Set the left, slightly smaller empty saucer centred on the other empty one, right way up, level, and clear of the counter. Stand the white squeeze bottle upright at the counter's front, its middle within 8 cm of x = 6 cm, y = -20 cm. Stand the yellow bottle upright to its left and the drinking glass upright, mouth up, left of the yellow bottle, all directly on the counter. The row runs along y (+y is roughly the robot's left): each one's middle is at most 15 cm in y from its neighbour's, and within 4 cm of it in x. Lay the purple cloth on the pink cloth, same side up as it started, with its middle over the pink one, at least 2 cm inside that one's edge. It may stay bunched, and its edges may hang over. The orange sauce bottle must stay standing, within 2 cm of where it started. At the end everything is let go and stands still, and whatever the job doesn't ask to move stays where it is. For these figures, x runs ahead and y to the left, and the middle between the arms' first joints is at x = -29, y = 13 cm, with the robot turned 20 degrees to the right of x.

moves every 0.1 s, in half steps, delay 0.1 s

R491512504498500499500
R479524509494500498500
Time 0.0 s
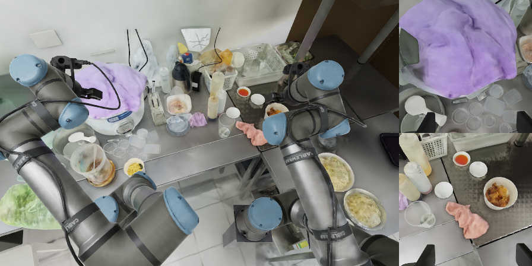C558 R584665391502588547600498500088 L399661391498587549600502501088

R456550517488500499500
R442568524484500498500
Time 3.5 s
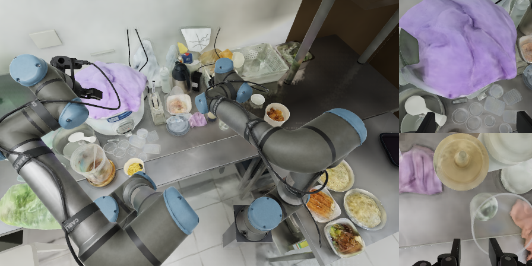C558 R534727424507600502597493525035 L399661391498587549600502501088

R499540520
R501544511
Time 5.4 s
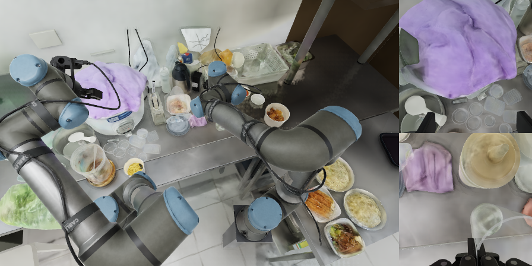C558 R526729420508600502596492526004 L399661391498587549600502501088

R379480441
R370484443
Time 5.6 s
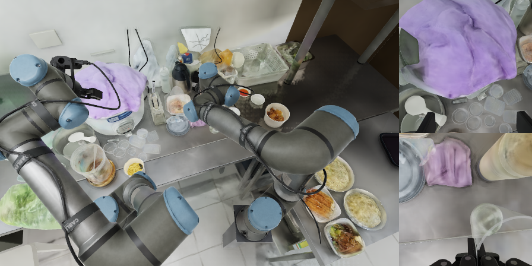C558 R516727415508600501596492526004 L399661391498587549600502501088

R372484443
R372492443501500498497
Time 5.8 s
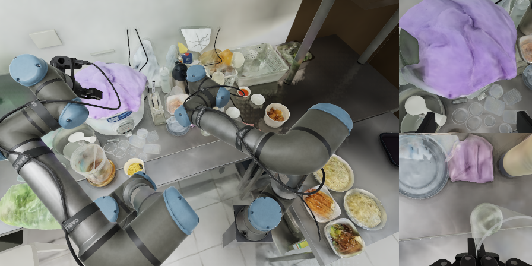C558 R501725408508600502596492526004 L399661391498587549600502501088

R370496443
R372510445
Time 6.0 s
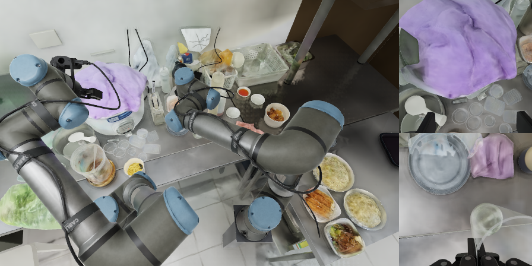C558 R493724404509600502596491526004 L399661391498587549600502501088

R376516446
R398532456
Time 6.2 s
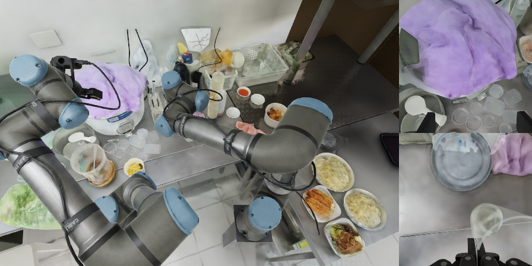C558 R479726398509600502596491526004 L399661391498587549600502501088

R418538466
R451544481
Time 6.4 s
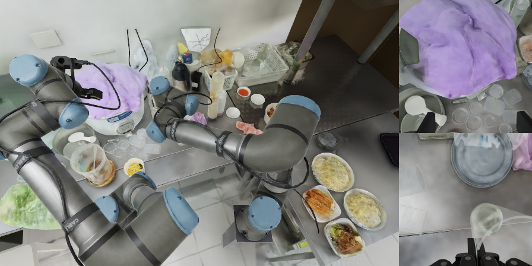C558 R471729395509600502596491526004 L399661391498587549600502501088

R470540488
R489536495
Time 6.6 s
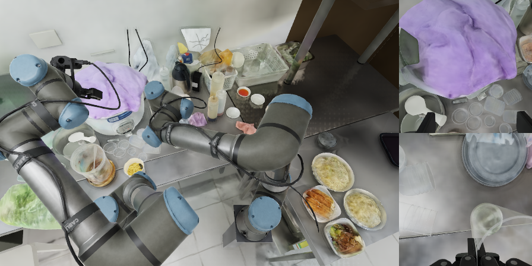C558 R467732394509600502596491526004 L399661391498587549600502501088

R495536497
R499526498
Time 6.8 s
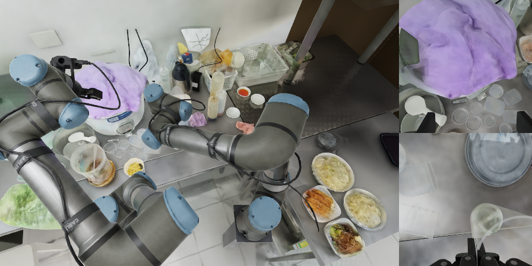C558 R467734393509600502596491526004 L399661391498587549600502501088

R501516498
R501504498501500498532
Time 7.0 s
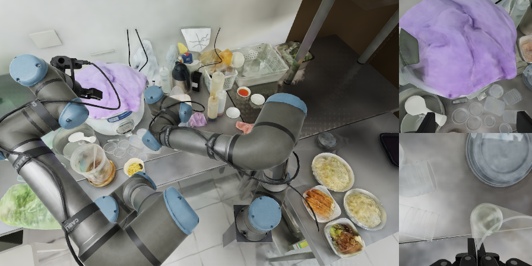C558 R467736393509600502596491526004 L399661391498587549600502501088

R500500500501500498532
R500500500501500498531
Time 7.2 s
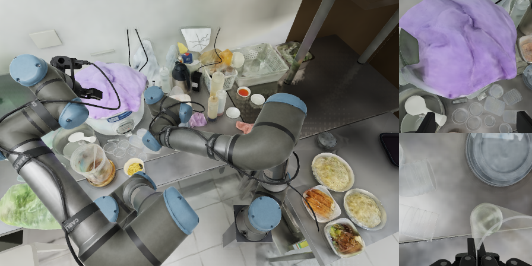C558 R467736393509600502596490526016 L399661391498587549600502501088

R500502500500500500519
R500502500500500500507
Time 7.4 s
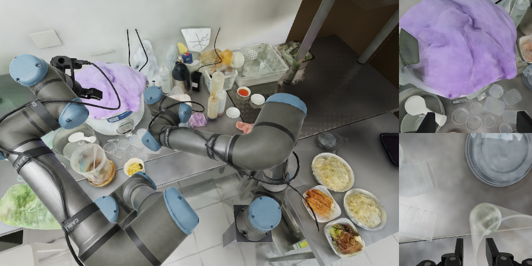C558 R467736393510600502596490526032 L399661391498587549600502501088

hold
hold
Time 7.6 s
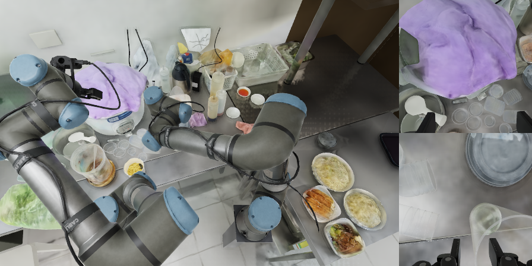C558 R467736393509600502596490526035 L399661391498587549600502501088

hold
R498486499
R498470499
